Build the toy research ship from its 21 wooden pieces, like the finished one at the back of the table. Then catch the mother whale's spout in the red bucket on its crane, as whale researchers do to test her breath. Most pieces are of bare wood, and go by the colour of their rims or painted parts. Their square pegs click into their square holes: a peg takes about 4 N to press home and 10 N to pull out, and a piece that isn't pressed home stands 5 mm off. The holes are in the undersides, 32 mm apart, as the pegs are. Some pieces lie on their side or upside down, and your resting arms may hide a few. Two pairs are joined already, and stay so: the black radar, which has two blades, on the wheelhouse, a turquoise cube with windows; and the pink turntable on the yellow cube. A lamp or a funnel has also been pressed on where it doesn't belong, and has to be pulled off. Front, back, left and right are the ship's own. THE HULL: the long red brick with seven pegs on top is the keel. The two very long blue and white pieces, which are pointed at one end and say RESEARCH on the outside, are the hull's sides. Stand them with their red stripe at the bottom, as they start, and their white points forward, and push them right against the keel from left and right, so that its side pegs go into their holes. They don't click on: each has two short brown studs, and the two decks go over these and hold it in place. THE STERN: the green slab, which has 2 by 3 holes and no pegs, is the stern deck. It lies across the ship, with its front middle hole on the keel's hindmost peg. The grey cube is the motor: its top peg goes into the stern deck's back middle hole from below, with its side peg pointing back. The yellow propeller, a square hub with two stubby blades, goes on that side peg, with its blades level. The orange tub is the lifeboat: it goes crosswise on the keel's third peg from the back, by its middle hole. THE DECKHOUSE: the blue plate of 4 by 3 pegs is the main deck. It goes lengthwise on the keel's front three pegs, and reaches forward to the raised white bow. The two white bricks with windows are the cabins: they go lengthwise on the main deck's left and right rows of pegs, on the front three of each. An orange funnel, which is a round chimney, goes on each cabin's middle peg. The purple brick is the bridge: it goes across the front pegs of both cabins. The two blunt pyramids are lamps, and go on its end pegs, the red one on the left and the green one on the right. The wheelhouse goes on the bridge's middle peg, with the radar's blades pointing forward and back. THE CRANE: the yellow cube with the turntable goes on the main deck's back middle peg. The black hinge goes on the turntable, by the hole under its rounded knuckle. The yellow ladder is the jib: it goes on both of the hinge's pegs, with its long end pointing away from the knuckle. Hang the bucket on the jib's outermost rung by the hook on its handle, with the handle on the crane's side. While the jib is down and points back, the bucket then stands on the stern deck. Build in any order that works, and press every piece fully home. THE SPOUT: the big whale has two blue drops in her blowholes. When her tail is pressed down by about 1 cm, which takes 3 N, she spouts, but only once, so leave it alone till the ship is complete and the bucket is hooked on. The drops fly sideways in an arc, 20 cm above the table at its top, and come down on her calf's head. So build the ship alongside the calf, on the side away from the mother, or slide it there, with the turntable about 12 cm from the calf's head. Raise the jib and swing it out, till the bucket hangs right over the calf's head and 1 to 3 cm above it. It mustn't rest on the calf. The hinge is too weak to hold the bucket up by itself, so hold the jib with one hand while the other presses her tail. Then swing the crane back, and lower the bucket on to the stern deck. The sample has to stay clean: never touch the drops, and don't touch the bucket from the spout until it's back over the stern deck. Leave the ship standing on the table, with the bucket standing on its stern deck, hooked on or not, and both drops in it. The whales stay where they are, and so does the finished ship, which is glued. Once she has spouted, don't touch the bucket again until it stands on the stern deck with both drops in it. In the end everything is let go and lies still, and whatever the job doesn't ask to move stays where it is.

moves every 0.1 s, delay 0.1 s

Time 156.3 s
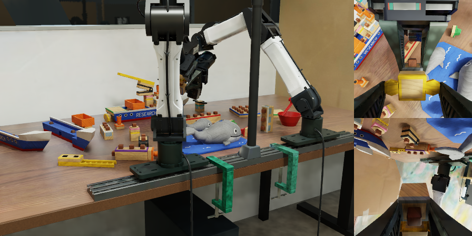C514 R506547559448544427585525454031 L506538554515572568586525455063

L500503500499500500490
L500504500
L500504501498500500490
L500505501
L500505501
L500506501497500500490
L500507501497500500490
L500508502496500500490
L500510502496500500490
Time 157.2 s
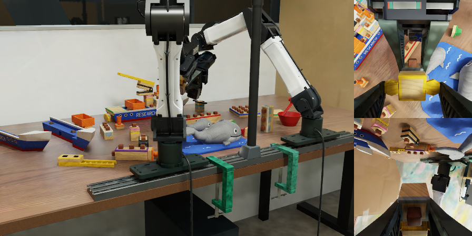C514 R506547559448544427585525454031 L505538554515572568586525455063

L500508502496500500490
L500506501
L500505501
L500505501
L500505501
L500505501
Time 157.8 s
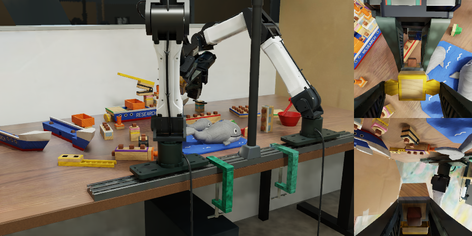C514 R506547559448544427585525454031 L506540554515573567586524454063

L500504501
L500502500
hold
hold
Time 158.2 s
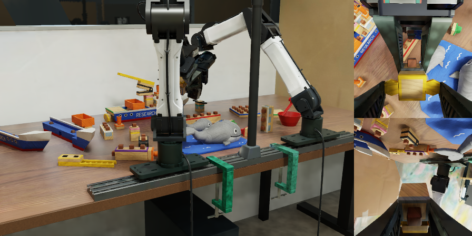C514 R506547559448545427586524454031 L506540554515574566585523454063

hold
hold
R499497499 L500505501501499501490
R499495498 L500510503502498501490
R498493497499500502490 L500513501501498501490
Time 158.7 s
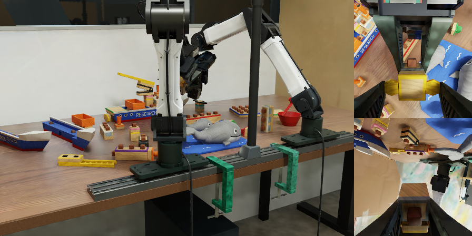C514 R506547559448545427585525454031 L506540555515574566586524454063

R498490495 L499515498499498501490
R497487493498499503490 L499517496496498501490
R497485492498499504490 L499519495495498501490
R497483493498500504490 L498520495495498502490
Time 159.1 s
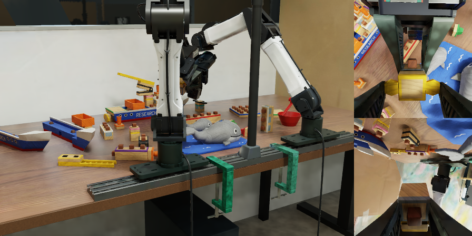C514 R506547560448545427585525454031 L506541555515573567586524455063

R497481492497500504490 L498522494494498502490
R497481492497500504490 L498522494495498502490
R497481492497499505490 L498522494496497502490
R497481492497500505490 L498521494495498503490
R496481492498500505490 L498520493494498504490
R496482493498500505490 L497519494493498502490
R496482493498500505490 L497518495493498501490
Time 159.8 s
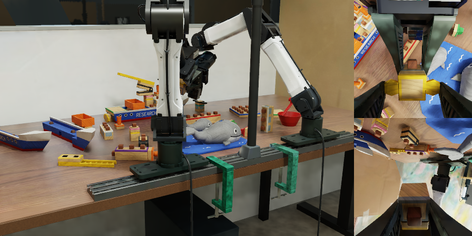C514 R507547560448545427585524454031 L506542556515572567586525455063

R496482493498500505490 L497517495495499500490
R496482493498500505490 L498516495496500500490
R496482493498500505490 L499517495496499501490
R496483494498500505490 L499519493495498502490
R496484494498500504490 L499519493494498501490
R497485494498500504490 L498520494493498501490
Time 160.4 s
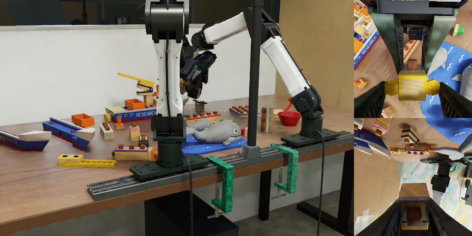C514 R506546560448545427585525454031 L506541555514572568586525455063

R497486495498500504490 L498521495493499501490
R497487496497500504490 L498519495495499501490
R498493499498500502490 L499515497496499501490
R499498501 L499511498497499500490
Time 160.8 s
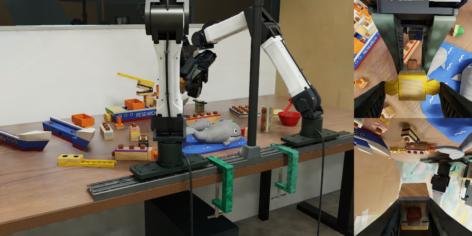C514 R506545559448545427585526454031 L506540555514572568586526455063

R499502503499501501490 L499507499499499500490
R500506505500501500490 L500505500
R501507505 L500505501499500500490
R502510506500501498490 L500503502500500500490
R502512507 L501500502501500500490
R502513508 L502500502
R502513508 L502500502
R502513508 L501500502
R502510506 L500503501
R501507505 L500506501499499500490
R501507504500501499490 L500506501
R501507505 L500506501
R502507504 L500506501
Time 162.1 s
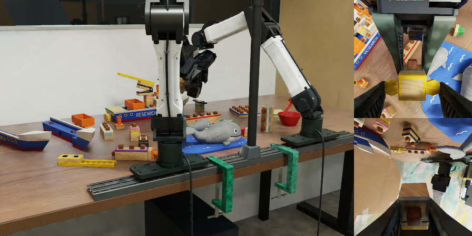C514 R506545559447544427585526454031 L505540555514572568586526455063

R502507504 L501506501
R502507504 L501506501
R502507504 L501506501
R502507504 L501506500
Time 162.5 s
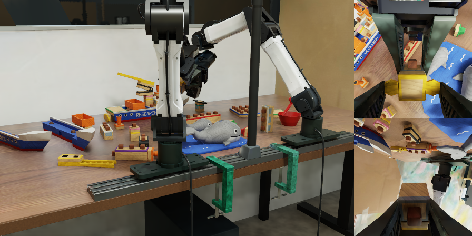C514 R506545559447544427585527454031 L505540555513572568585527455063

R502507504 L501506500
R502506504 L501506500
R502506504 L501506500
R502506503 L501506500499499498518
R502506502 L501506501499499498518
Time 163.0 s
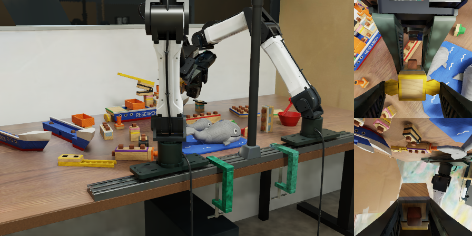C514 R505545559446542427584527453031 L505541555513572568586527456068

R502508502501499497490 L502505500499500498511
R505516504505498494490 L503497501
R505518505507498494490 L503493502
R504518505507498494490 L503493502
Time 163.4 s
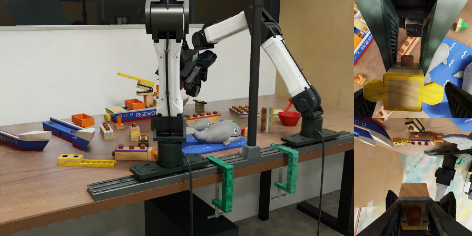C514 R505542558445538426583526451031 L505544555512574566586525456080

R504517505506498494490 L502494501
R503515505505498495490 L502495501
R502512504504499497490 L502492498
R501510503503499498490 L501490494
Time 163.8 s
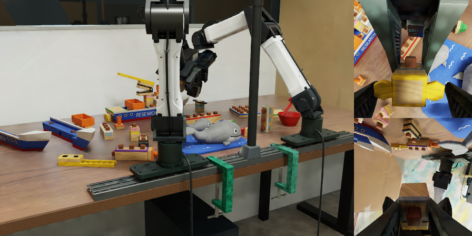C514 R506544559447542427585526453031 L505543555513573567586525456080

R501508502 L499487491
R500506501 L498485489
R499503501 L497482488
L496478488
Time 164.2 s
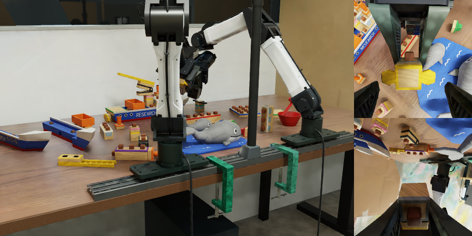C514 R506547559449545427586524455031 L505541550514574566586523455080

L495473489503500501500
L494469490504500501500
R500500501501500502490 L489474498503497501500
R501501503503499503490 L485481506501495500500
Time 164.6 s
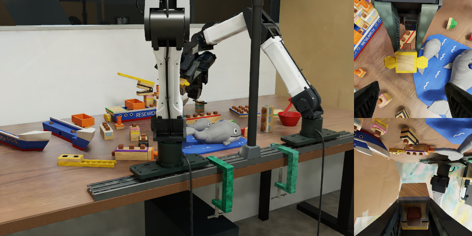C514 R506547559449545427586524455031 L504537546514575565587523456080

R503505506508496505490 L477490513498491499500
R506508508512494507490 L472496518496488498500
R507512511516492508490 L465501520494484497500
R508514513518490509490 L461502521493482496500
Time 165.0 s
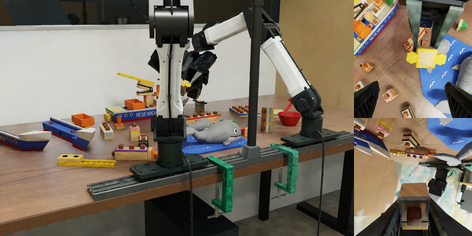C514 R508548562449548429586534461031 L496536550508577563592520465080

R507512510515491508490 L468500517495485497500
R507512510516491508490 L467501515495484498500
R507513511517490508490 L462501515495482498500
R507511510515491506490 L464501514496484498500
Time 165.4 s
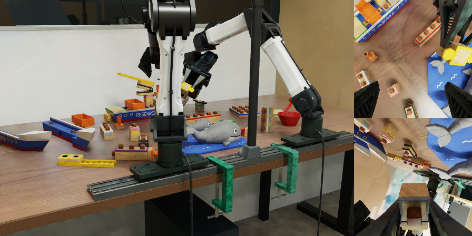C514 R509551565450554432585545473031 L488538554503581559596514477080

R509512510515490506490 L461504512495483498460
R509513511516489507490 L459506511494482498460
R508511511515490506490 L461505512495484499473
R508512511515489506490 L459507510495483498491
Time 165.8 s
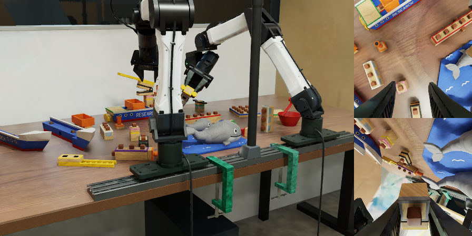C514 R512555569452561437583554490031 L476541558495585553599509495036

R509512512516488506490 L457508508494482498500
R508511511515489506490 L459507507495483498500
R509511513515489506490 L458510505495483498500
R510511513515488505490 L456511503495483498500
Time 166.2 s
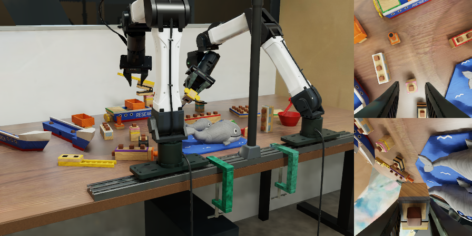C514 R514557572454566441580559504031 L466545560492588547600505508032

R510510512514488505490 L457510503495484499500
R509510512515487505490 L457512501494483498500
R509509513515487505490 L456514500494483498500
R509508513515487504490 L456514499495483498500
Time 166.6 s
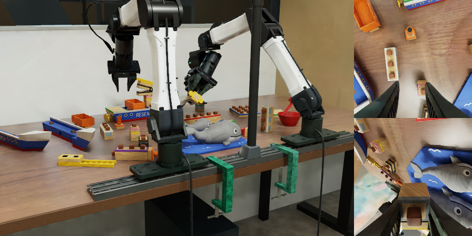C514 R517560576457572445575562523031 L453550560488591540597501526032

R509507514515487504490 L455516496494483498500
R509506515515486504490 L455516494494483498500
R508505515515487504490 L456516493495483499500
R509505515515486504490 L457518491494483498500
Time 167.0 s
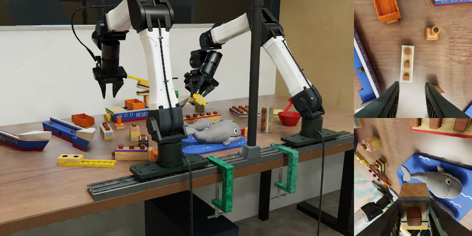C514 R520562579460577450569561538031 L443555559486593533592499540032

R510505515514486503490 L456519489494483498500
R510504515514486503490 L455520489494483498500
R510503516515485503490 L457523486494483498500
R511504515514484502490 L458524486494484498500
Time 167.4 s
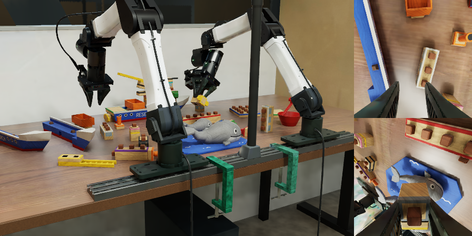C514 R523563584463581455561558554031 L431562556485595526584498555032

R511503515514485502490 L462523486494485499500
R513503517515483502490 L467527490495488499500
R516504518516481501490 L473531493496490500500
R517503521517478501490 L480523497497494501500
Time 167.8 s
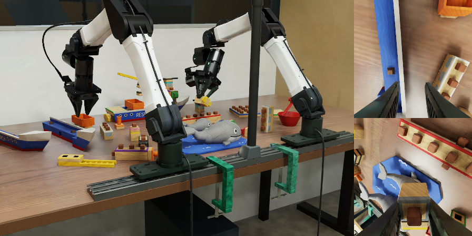C514 R526564588467586461550551570031 L421570553486597520575498566032

R518502522518477501490 L486514497497496501500
R518501522518476500490 L490506497498497501500
R520502521517476499490 L490503498498498502500
R520500522517475498490 L490503498498498502500
